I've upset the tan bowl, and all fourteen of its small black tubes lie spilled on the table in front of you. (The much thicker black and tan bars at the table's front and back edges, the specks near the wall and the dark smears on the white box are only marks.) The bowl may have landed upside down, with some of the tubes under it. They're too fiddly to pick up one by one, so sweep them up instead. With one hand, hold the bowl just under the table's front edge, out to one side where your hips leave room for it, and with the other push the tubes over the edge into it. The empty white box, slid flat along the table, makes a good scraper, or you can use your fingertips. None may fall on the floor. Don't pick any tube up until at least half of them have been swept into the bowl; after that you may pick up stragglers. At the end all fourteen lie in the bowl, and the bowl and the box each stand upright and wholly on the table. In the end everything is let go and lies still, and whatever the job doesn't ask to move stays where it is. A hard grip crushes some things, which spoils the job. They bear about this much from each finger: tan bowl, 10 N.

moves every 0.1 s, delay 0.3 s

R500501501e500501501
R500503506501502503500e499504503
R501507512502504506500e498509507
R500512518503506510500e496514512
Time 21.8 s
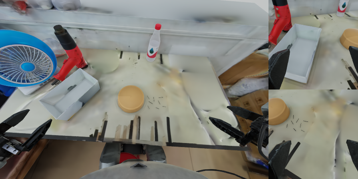C562 R572571269464561571591507540083e575564203 L432574266532525591595498467082e451583202

R496517524502507513500e495518516
R492522530501507516500e493520521
R485527535499506518500e492521526
R476531539497505519500e489522530
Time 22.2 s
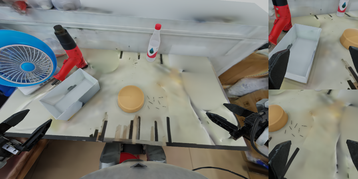C562 R573575275464554576593514534083e573568207 L432574266532525591595498467082e451583202

R465534542495503518500e486521535
R453536544492499516500e483520539
R440535544490496514500e481516543
R428533541489492510500e479512545
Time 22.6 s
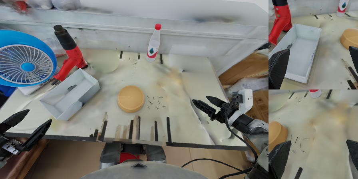C562 R566584290460546579590535525083e569575218 L432574266532525591595498467082e451583202

R418529535488488506500e476508545
R411523529489485500500e473503547
R409518521490483494500e472498546
R410513513492481489500e471494543
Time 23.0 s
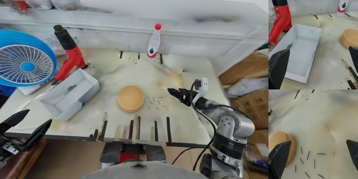C562 R544596306449549571583550525083e561580233 L432574266532525591595498467082e451583202

R415508505495480485500e470489541
R423505499498481482500e470487536
R434502496501482479500e471485531
R445499495505483478500e473483527
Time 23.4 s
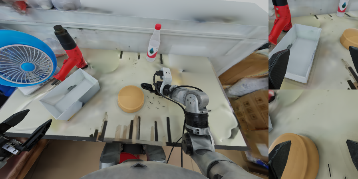C562 R514601313444562554583544536083e551579249 L432574266532525591595498467082e451583202

R456496495507485479500e475483523
R465494496508487481500e478484518
R473493498508490484500e481485515
R480493499508492487500e486488511
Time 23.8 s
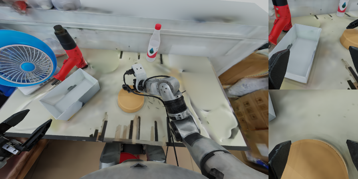C562 R495603312453575547583520552083e542574259 L432574266532525591595498467082e451583202

R485493499506494492500e490492507
R488491499504496497500e494495504
R490491500503497500500
R491491500502497501500
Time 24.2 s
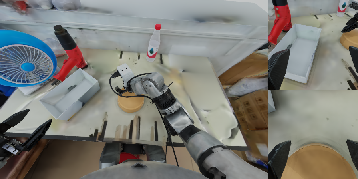C562 R490603312463579548581502559083e537571263 L432574266532525591595498467082e451583202

R492490501503497501500
R492490501503497502500
R491490501503497502500
R492491501502498502500
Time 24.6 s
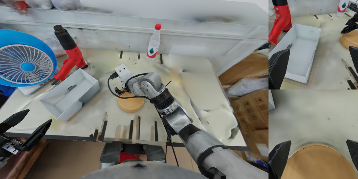C562 R489603312464580548580501560083e536570263 L432574266532525591595498467082e451583202

R495494501
R498497500
R499498500
hold
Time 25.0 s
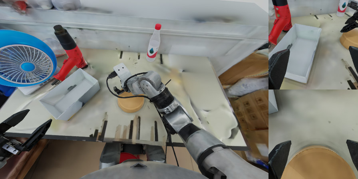C562 R488601312462578549579501561083e536570264 L432574266532525591595498467082e451583202

hold
hold
hold
R500506501
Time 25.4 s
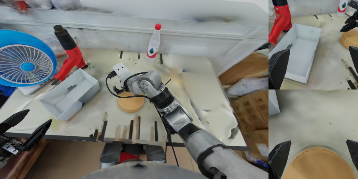C562 R487601312461578549579501561083e536570264 L432574266532525591595498467082e451583202

R499512502
R498517503
R501520505
R501521504
R501521504
R503518504
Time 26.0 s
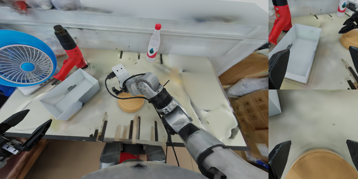C562 R485604312460578548578502562083e536570263 L432574266532525591595498467082e451583202

R504512497501499498500
R506507491
R506503486501497499500
R506501484500496499500
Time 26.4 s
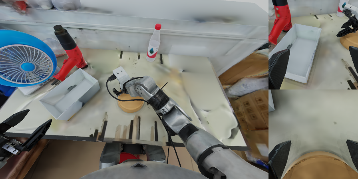C562 R486609313460578548579502562083e536571263 L432574266532525591595498467082e451583202

R505501482500495499500
R504502481499495499500
R503502481499495500500
R504503481499495499500
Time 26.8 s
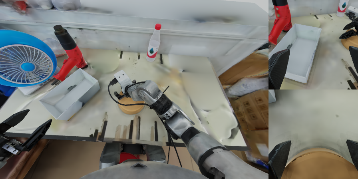C562 R488610308459577548576500565083e539573260 L432574266532525591595498467082e451583202

R504503481499495499500
R503503484499496499500
R504503484499496500500
R506504483499496499500
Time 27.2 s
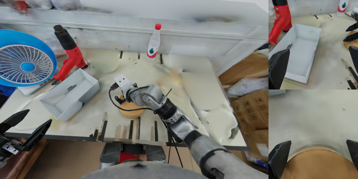C562 R488609303456577546572500569083e542575258 L432574266532525591595498467082e451583202

R506504480499495499500
R506505480499495499500
R506505479498495499500
R506505479498495499500
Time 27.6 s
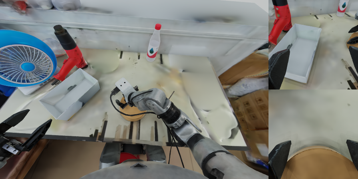C562 R490609298454577544569500572083e545577255 L432574266532525591595498467082e451583202

R507506478497495499500
R506507481497496499500
R507507481497496499500
R509508480497495498500e515499495
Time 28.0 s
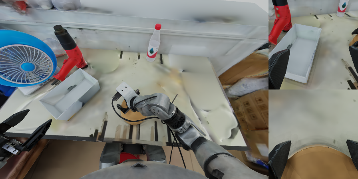C562 R491608293451576543565499576083e549578253 L432574266532525591595498467082e451583202

R511508478497494498500e518497495
R511508477497494498500
R510509479496496498500
R511509481496496498500
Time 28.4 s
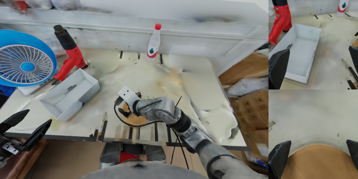C562 R493608289449576541561499579083e553578251 L432574266532525591595498467082e451583202

R514509481496495498500
R516509480496494498500
R517510481496495498500
R517510481496495498500
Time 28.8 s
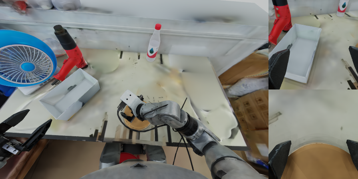C562 R496608284446575538557499582083e558576250 L432574266532525591595498467082e451583202

R514510485496497497500
R515510486497497497500
R518511487496497496500
R521511487497496496500
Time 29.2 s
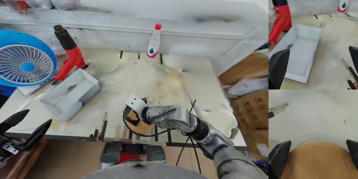C562 R499607280443575534552500586083e564574248 L432574266532525591595498467082e451583202

R523511487497496496500
R522511488497497496500
R523512490497498496500
R524512492497499496500
